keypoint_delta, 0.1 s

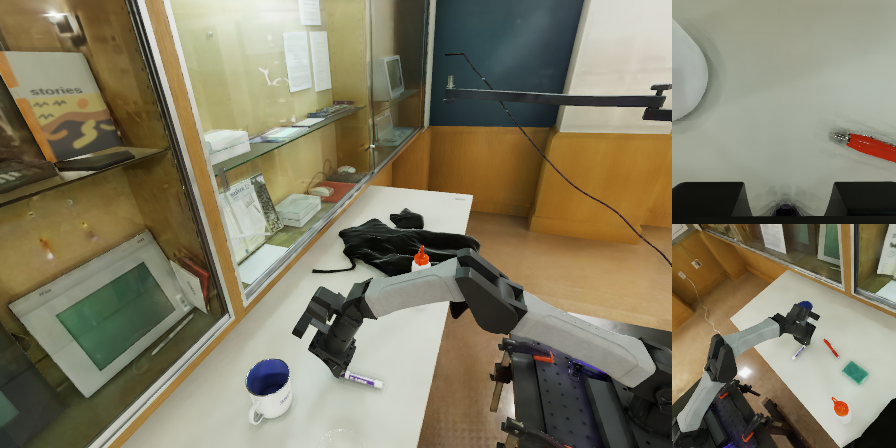R -39 694 550, -39 91 15, 35 0 94, 15. Camera 707, -3 46 89, 100 7 0

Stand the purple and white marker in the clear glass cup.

R510464491482487516470487488
